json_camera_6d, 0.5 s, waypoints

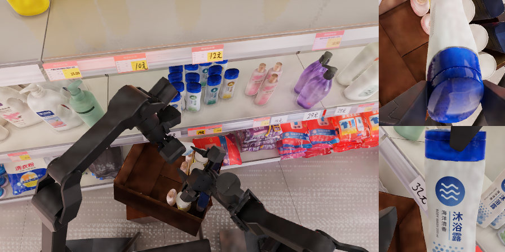R -7 106 684, -67 -51 53, 52 -84 -16, 81. L -75 59 674, 22 47 85, 64 59 -49, 30. Camera 781, 1 -45 -89
{"right": {"position": [-0.007, 0.106, 0.684], "rotation": [-0.531, -0.169, -0.831, 0.516, -0.841, -0.159], "gripper": 0.081}, "left": {"position": [-0.075, 0.059, 0.674], "rotation": [0.734, -0.657, 0.174, 0.642, 0.587, -0.493], "gripper": 0.030}}

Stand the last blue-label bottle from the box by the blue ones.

{"right": {"position": [-0.045, 0.075, 0.715], "rotation": [-0.525, -0.174, -0.833, 0.526, -0.836, -0.157], "gripper": 0.073}, "left": {"position": [-0.075, 0.058, 0.673], "rotation": [0.734, -0.657, 0.173, 0.642, 0.587, -0.493], "gripper": 0.018}}
